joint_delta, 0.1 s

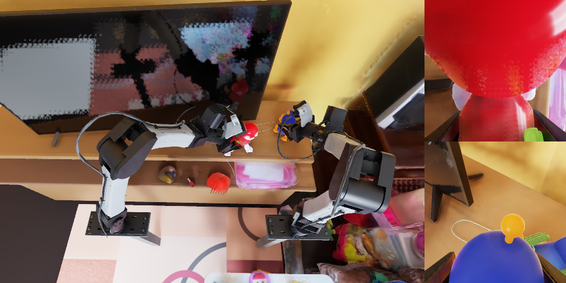R joints -17 89 40 1 -47 -37, 370 -294 253, 65 56 -51, 64 -77 -3, 58. L joints -46 117 69 5 23 19, 310 -106 206, 18 -75 -63, -97 -25 1, 54. Camera -128 -8 1015, 47 0 -88, 2 -100 1

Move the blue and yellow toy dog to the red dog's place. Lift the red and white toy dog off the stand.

R500493507487500500493 L499465485478507508494
